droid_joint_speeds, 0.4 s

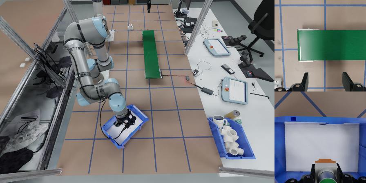R joints 21 -75 92 -108 -90 -27, 327 -873 196, 0 0 -100, -68 -73 0, 37. L joints -88 -98 -77 -94 90 2, 557 259 363, 0 0 -100, 0 -100 0, 61. Camera 426 -1114 1013, 0 51 -86, 100 -1 -1

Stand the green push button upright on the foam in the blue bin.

[-0.02, 0.28, 0.38, -0.65, 0.01, 0.06, 0.76, 0.00, 0.00, 0.00, 0.00, 0.00, 0.00, 0.32]
